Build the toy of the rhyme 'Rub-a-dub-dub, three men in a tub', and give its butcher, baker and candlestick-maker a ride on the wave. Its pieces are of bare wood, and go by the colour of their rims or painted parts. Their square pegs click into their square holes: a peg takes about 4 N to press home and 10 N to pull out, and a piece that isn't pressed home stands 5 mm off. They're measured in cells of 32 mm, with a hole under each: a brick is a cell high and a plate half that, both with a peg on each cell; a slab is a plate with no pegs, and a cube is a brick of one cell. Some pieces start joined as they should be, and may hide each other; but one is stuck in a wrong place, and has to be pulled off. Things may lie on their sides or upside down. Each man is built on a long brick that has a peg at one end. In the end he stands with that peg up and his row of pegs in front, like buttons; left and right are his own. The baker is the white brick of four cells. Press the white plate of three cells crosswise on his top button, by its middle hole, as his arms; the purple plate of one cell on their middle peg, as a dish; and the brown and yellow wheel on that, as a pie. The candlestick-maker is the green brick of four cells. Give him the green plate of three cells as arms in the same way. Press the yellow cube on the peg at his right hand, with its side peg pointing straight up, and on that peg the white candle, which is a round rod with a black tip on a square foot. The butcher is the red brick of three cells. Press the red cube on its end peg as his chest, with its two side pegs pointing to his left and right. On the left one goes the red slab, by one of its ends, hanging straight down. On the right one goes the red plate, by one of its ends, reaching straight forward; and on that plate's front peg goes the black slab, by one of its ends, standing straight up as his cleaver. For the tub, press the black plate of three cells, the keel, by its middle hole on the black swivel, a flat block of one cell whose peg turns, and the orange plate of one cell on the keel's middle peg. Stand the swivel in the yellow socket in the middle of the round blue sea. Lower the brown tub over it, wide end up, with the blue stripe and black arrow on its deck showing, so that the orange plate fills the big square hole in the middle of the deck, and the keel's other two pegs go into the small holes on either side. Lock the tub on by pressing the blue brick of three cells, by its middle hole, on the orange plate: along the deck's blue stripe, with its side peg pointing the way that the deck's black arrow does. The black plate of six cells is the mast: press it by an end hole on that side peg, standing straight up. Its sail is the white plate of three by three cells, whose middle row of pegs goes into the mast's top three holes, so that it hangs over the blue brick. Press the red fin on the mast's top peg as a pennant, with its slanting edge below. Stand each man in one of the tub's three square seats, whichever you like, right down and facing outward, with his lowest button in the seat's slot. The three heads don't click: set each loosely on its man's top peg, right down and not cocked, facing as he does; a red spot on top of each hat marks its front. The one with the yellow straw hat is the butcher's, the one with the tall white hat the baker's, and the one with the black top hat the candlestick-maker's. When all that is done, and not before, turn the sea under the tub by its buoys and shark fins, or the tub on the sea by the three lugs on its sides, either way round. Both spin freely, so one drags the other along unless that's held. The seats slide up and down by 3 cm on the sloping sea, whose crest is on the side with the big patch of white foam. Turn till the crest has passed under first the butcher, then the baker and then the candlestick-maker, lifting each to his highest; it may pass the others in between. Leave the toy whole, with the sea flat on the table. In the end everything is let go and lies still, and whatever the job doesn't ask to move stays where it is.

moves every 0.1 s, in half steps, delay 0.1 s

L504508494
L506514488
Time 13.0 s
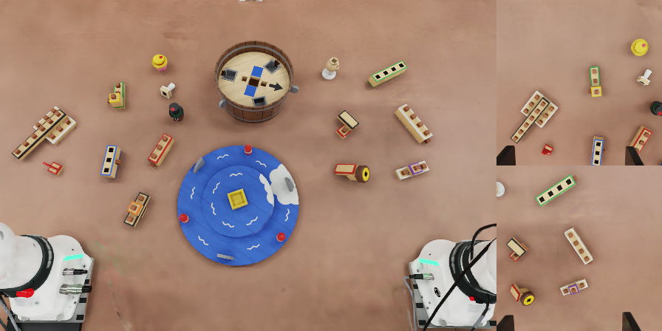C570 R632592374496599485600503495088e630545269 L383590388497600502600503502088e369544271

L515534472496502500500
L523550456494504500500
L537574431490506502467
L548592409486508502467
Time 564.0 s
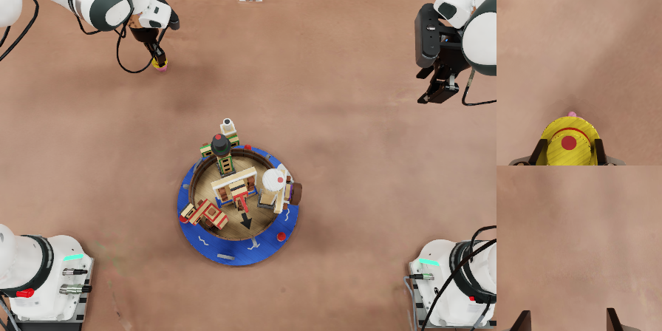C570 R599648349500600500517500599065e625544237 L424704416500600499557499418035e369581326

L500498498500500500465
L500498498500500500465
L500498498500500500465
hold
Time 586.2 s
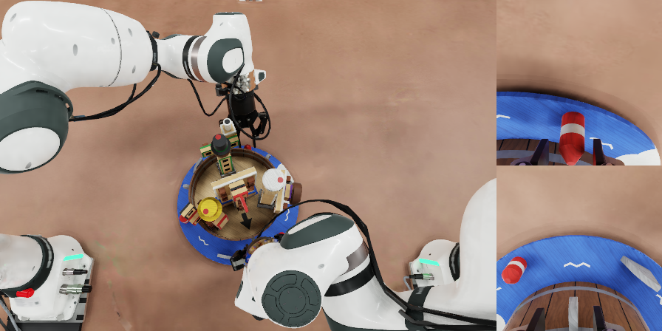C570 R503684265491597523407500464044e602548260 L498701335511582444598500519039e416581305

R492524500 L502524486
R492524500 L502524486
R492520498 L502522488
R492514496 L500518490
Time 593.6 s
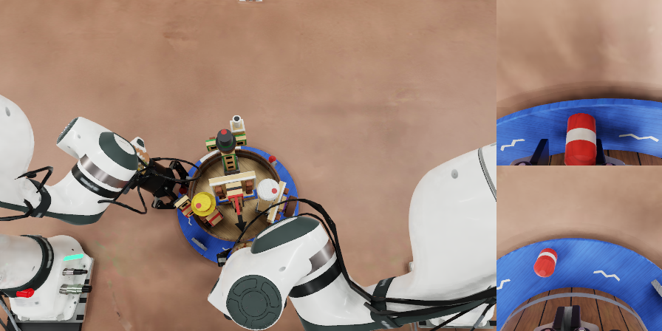C570 R495688263495597523401499483009e593554267 L456706299555581480534501594040e390549275

R504500506 L480492488
R504500506 L488492496
R504500506 L496496500
R504500506
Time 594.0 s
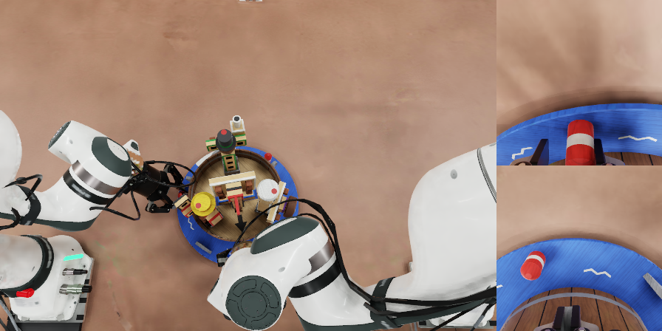C570 R495688263495597523401499483009e593554267 L452705297553583481535500594040e387548273

R504500506 L506502504
R504500506 L508504504
R504500506 L508504504
R504500506 L508504504
R504500504 L508504504
R504500504 L508504504
R504500504 L508504504
R504500504 L506504502
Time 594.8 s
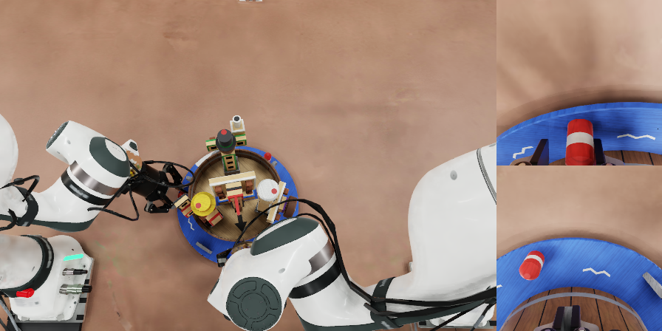C570 R495688263495597524401499483009e593554267 L452704297553582481535499594040e387547272

R504500504 L504506502
R504500504 L502506500
R504500504 L502506500
R504500504 L500506500
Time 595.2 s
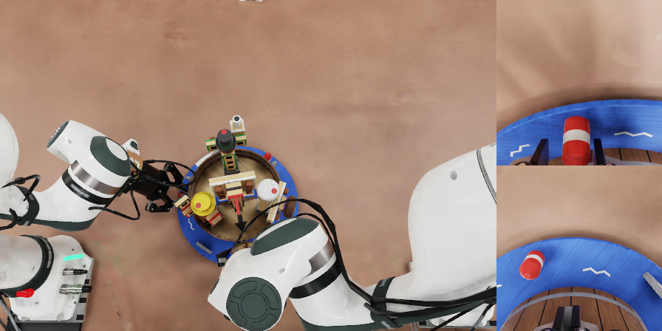C570 R495688263495597524402500483009e593554267 L453704297553582481534499594040e387547272

R504500504 L500504500
R504500504
R504500504
R504500504
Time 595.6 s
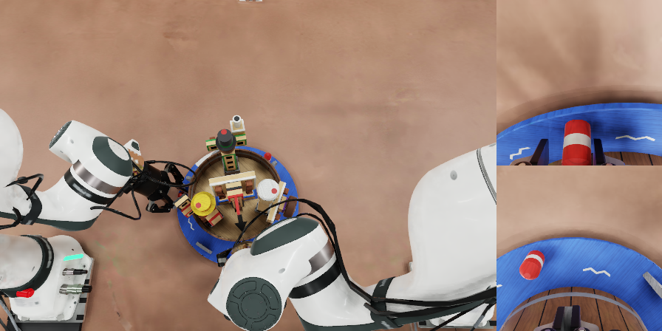C570 R495688263495597524402500483009e593554267 L453705297553582481534500594040e388548273

R504500504
R504500504
R504500504 L494490502
R504500504 L488482502
R504500502 L474458509
R504500502 L458436513
R504500502 L458418517500504500500
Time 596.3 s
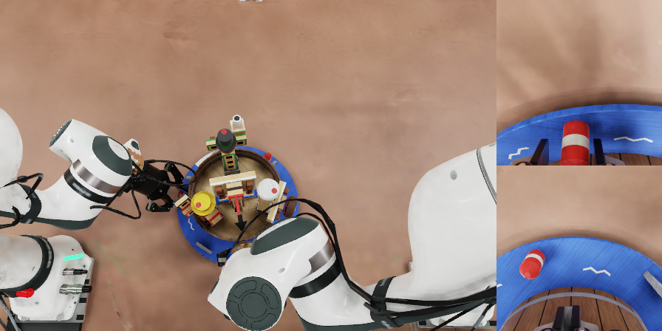C570 R495688263495597524401500483009e593554267 L452705298553583480534501594040e387547272

R504500502 L462408515502506498500
R504500502 L473418533502518496500
R504500502 L483434550504528496500
R504500502 L498464586502542498500
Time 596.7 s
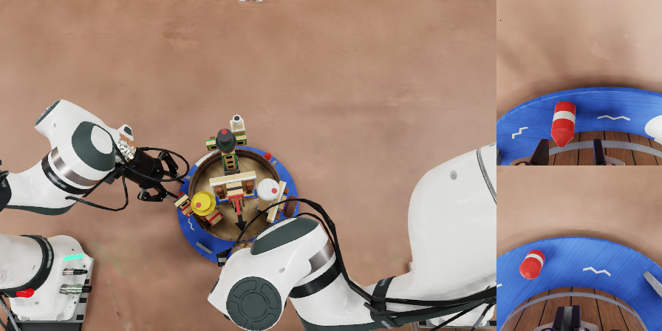C570 R495688263495597524401500483009e593554267 L450695303552583478538501592040e379545267

R504500502 L514488618502552500500
R504500502 L551502637500560500500
R504500502 L579518644498566502500
R504500502 L609528634498570504500
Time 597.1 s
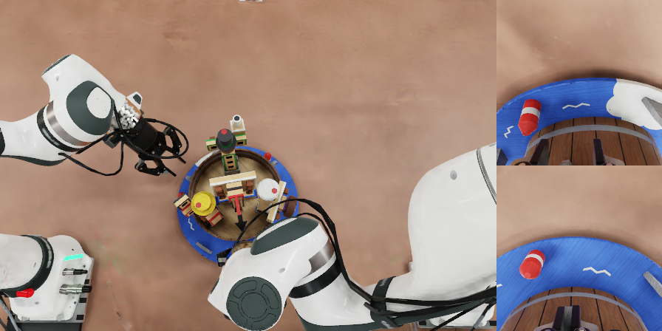C570 R495688263495597524401500483009e593554267 L452688318547582467560498580040e380546273

R504500502 L629534623498572504500
R504500502 L644534601498572504500
R504500502 L654528585498574504500
L659522559500572504500
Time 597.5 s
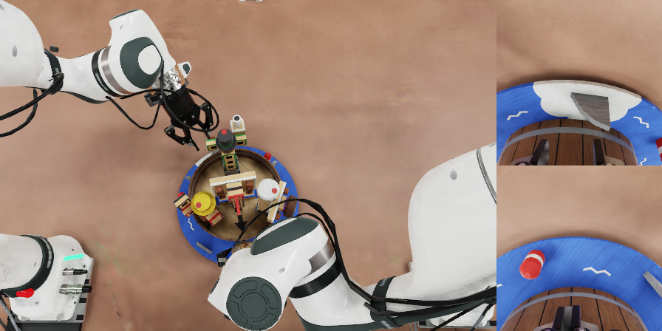C570 R495688263495597524402500483009e593554267 L470690334533582453583499555040e394557292

L659518541502570502500
L650516521502566502500e597634570
L642514509502562504500e595640556
L622516501502556504500
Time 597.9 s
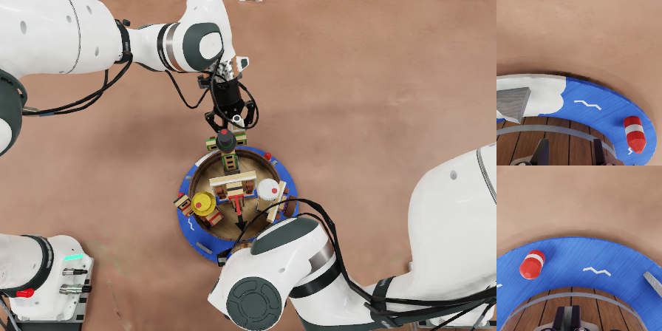C570 R495688263495597524402500483009e593554267 L493691337515582444597498524040e409574303

L608520498504550504500
L582516490504544504500
L562508485504538502500
L538506493506530502500
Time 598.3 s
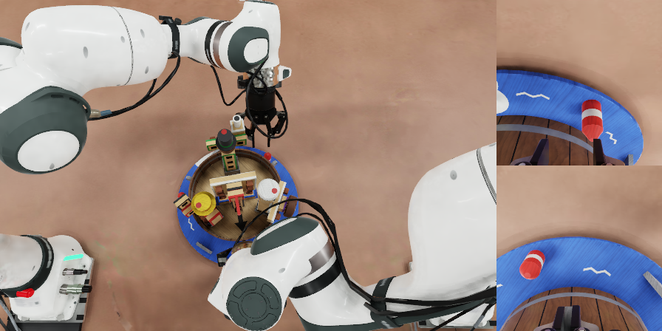C570 R495688263495597524402500483009e593554267 L509693333501581442600499500040e420589307

L522504504506522500500
L506502514506516500500
L498500518504512500500
L494498520504510500500
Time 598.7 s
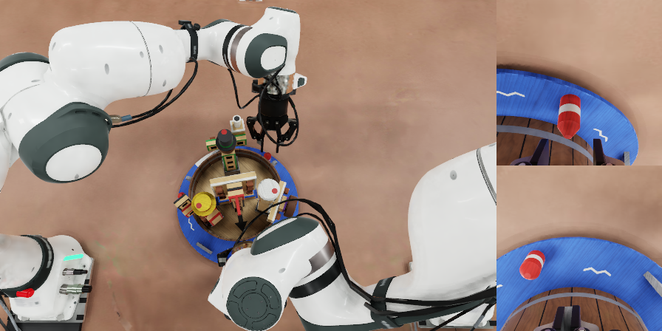C570 R496688263496597524402500483009e593554267 L514694330496581442600499492040e424596306

L494498518504508500500
L492498518504508500500
L492498516504508500500
L494498512504506500500
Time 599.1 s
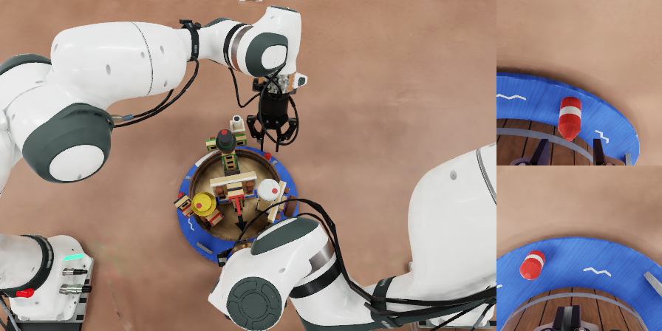C570 R496688263496597524402500483009e593554267 L513694331495582443600499490040e425597306

L498498508
hold
hold
hold
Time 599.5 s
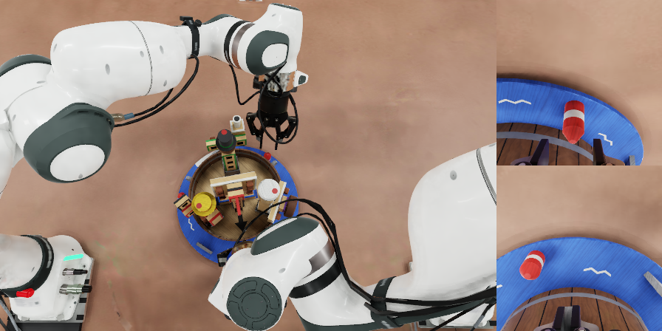C570 R496688263496597524402500483009e593554267 L513694332494583444599499488040e425597307

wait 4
L500508498
L498518498
L498532490
L498544482
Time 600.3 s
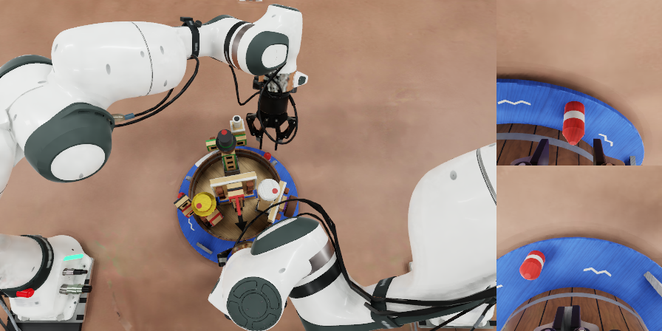C570 R496688263496597524402500483009e593554267 L513695332494582444599500488040e425598307

L498552476
L497554470
L497546470
L497536474
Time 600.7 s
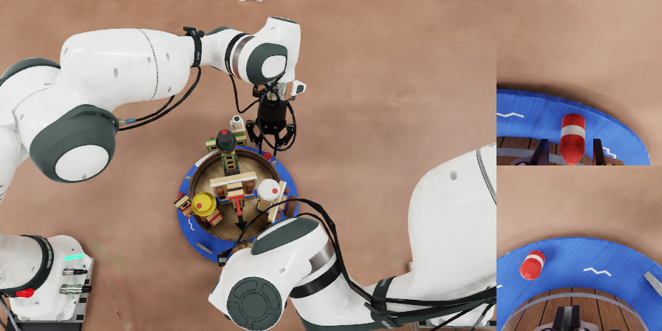C570 R496688263496597524402500483009e593554267 L512702329493582443599500488040e425599307

L498522482
L498512490
L498506494
L498504496
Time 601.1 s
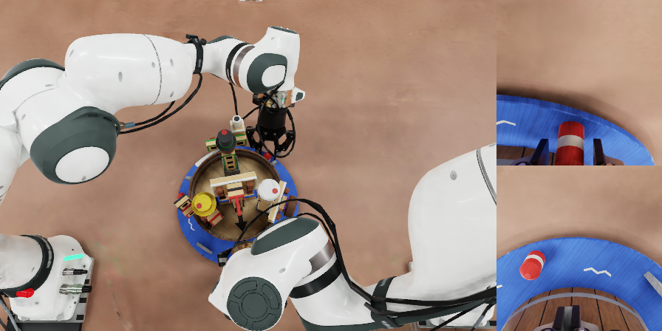C570 R496688263496597524402500483009e593554267 L512705327493582443599500488040e426600307

L498502496
L496500494
R500498502 L490492496500494500500
R498498502 L484484498500490500500
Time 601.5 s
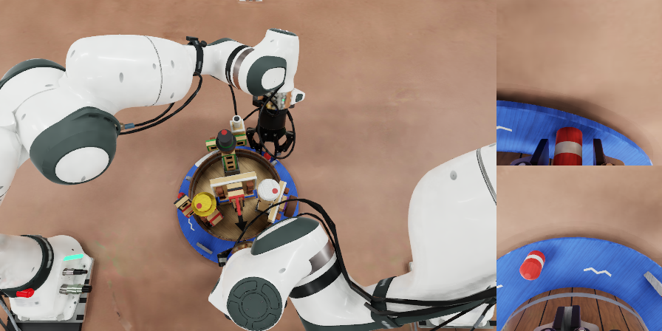C570 R496688263496597524402500483009e593554267 L512706327494582444599499488040e425599306

R496498502500502500491 L472480509500478500500
R496498500 L460480517498466500500
R494498500500504500491 L442480521496458502500
R492498500 L428482523496456502500
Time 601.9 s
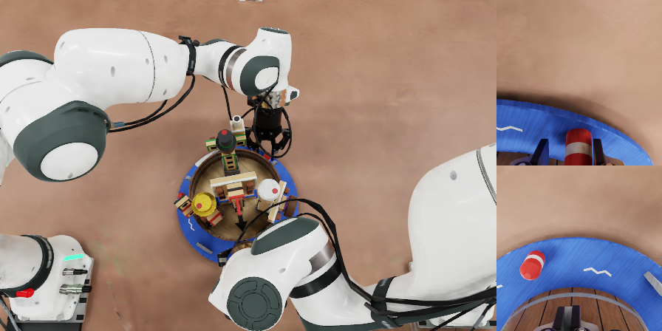C570 R496688263496597524402500483009e593554267 L510706329499584445600498495040e423593306

R490498500500508500491 L418482518496456504500
R490498498500508500491 L412482514496454504500
R488498498500508500491 L412482504494454504500
R484498496500508500491 L410482496494454504500
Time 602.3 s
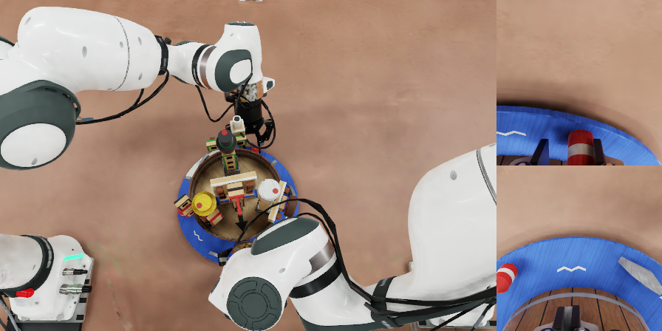C570 R496689264496597524401500484009e593554267 L500706334509583446599498514040e415584307

R482498496500510500491 L410482486494454504500
R480498496500510500491 L412482480494456504500
R480498494498510500491 L413482470494456502500
R478500494498508500491 L415482464494456502500
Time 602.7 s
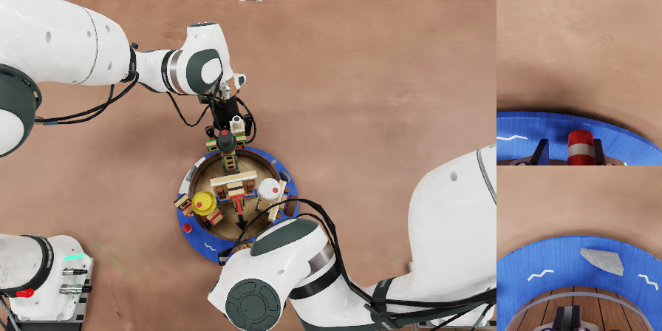C570 R496688264497597525401500486009e593554267 L488706335520583448594498533040e408574305

R476500494498508500491 L417482456494456502500
R474500495498510500491 L419482450496458502500
R474500495498510500491 L425482444496458502500
R474500495498510500491 L429480439496458500500
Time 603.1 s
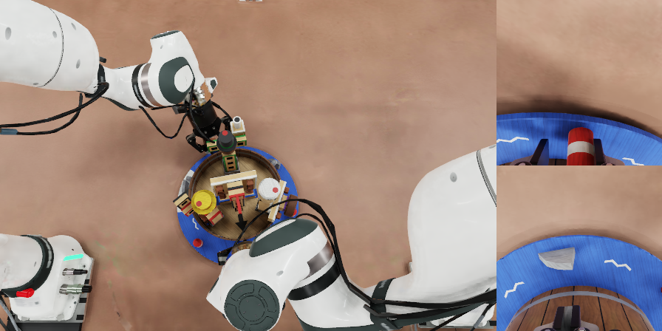C570 R496688264497597525401500487009e592554267 L476706332529583453586499551040e401565301

R474502495498510500491 L435480435496460498500
R474502495498510500491 L439480433496460498500
R474502495498510500491 L445482431496462498500
R474502495498510500491 L451482429498462496500
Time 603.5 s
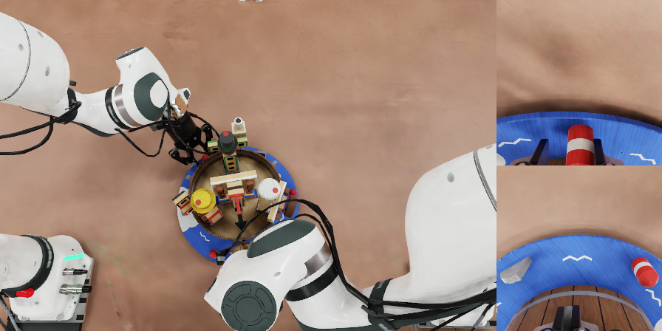C570 R495688264497597525401500489009e592554267 L465706324537583459574500567040e395558294

R474502495496510500491 L459484431498464496500
R474502495496510500491 L465484431498466496500
R474502495498510500491 L473484435498468496500
R474502495498510500491 L479484438498470496500
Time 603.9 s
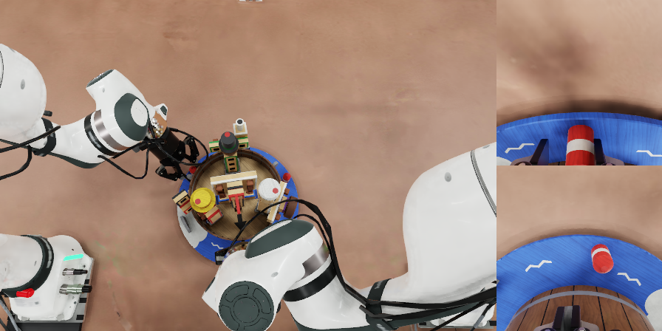C570 R495688264497597525400500491009e591554267 L458706315544583466561501579040e391553287

R474502495498510500491 L487484442500470496500
R474502495498510500491 L491484444500472496500
R474502495496510500491 L497484448500474498500
R474502495496508500491 L501484454500478498500
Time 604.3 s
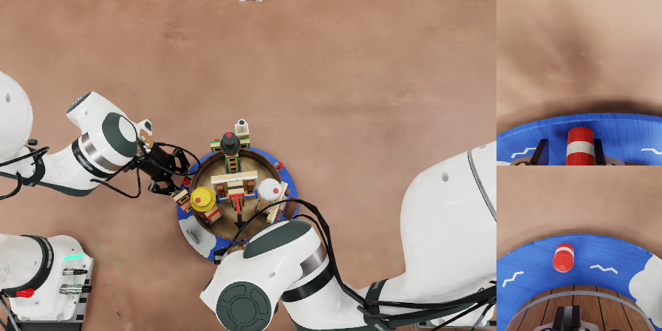C570 R494688264498597526400499493009e591555267 L453706306548583472549501587040e388550281

R474502495496508498491 L505484464500482496500
R474502495498508498491 L509484470500484496500
R474502495498508498491 L512484476500486496500
R474502495496508500491 L514484478500486496500
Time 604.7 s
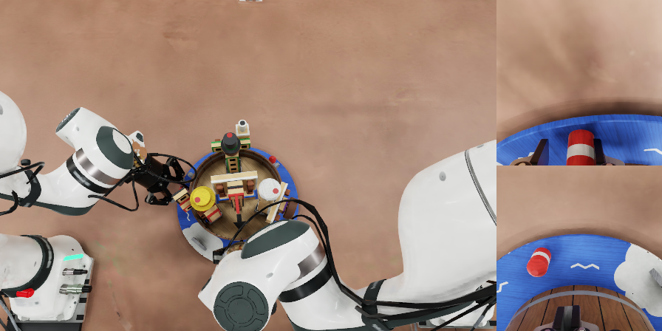C570 R494688264498597526400500494009e590555268 L451707301549584476541501591040e388549277

R476502494496508500491 L516484480500488494500
R476502494496508500491 L516486482500490494500
R474502495496508500491 L516488482500490494500
R474504495496508500491 L516486488502492496500
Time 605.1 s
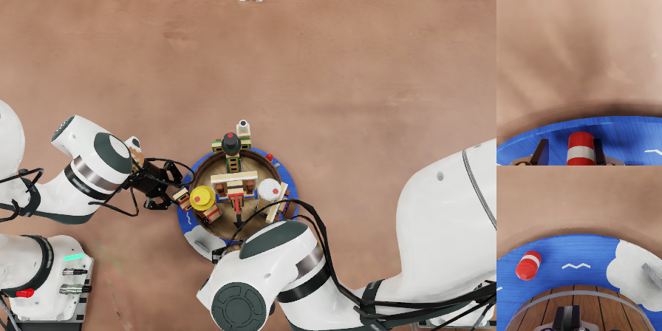C570 R493688264498597526400499495009e590555268 L451707298551584479537501593040e388548276

R474504495496510500491 L518486490502494496500
R472504495496510498491 L518484492
R472504495496510498491 L520484494500498494500
R474504495496508498491 L520484494500498494500
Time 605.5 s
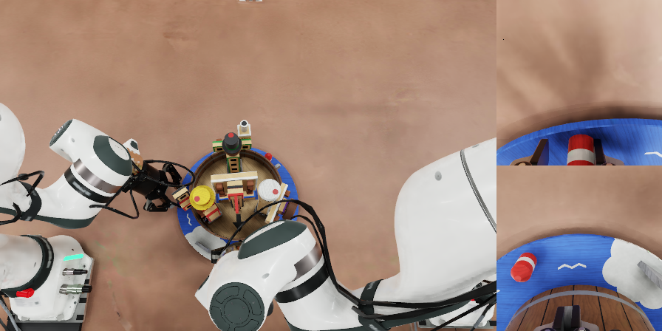C570 R493688264499597526400499497009e590556268 L450707298551584480536501593040e388548275

R476504494496508498491 L520484496500498494500
R478504494496506500491 L520484496500498494500
R478504494496506500491 L520484496
R478504494496504500491 L516488496
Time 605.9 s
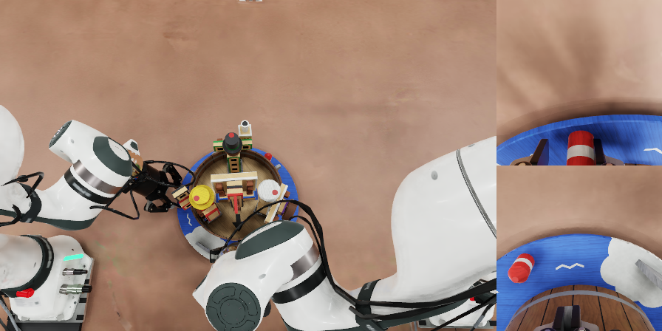C570 R492688263499597526400499499009e589556268 L451706297551584481535500594040e387548275

R478504494 L510492498
R478504494 L504498500
R478504494
R478504494
